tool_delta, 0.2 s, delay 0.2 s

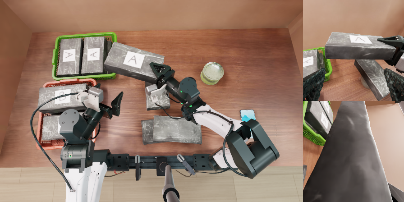R -10 652 347, -72 0 69, 5 -100 6, 48. L -166 600 233, 39 19 90, 92 -8 -39, 88. Camera 913, -2 95 31, 100 2 0

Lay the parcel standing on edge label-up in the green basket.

R512492510501508491456 L498500503498502508499
